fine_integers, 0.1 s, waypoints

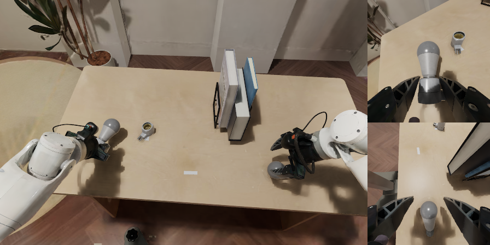R 527 -196 107, 8 46 -88, 100 -3 8, 73. L 515 373 64, 61 -1 -79, -31 -93 -22, 41. Camera 175 23 770, 55 10 -83, 17 -99 0
52730,-19593,10733,-19973,-19735,-5695,7322,51505,37289,6426,-28184,5602,-9634,4111

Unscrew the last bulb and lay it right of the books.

52471,-17689,11832,-19829,-18027,-6253,7374,51388,33034,7786,-27276,9168,-10499,0
